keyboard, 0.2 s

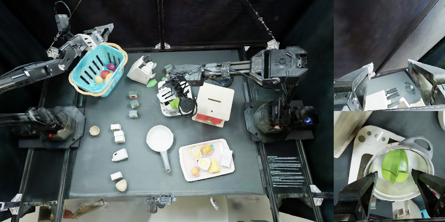R 20 796 367, 0 100 0, -85 0 -52, 63. L -232 558 552, 58 5 81, 67 -60 -45, 68. Camera 872, -1 93 36, 100 1 0

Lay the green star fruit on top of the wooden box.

R> a1 r1 x1
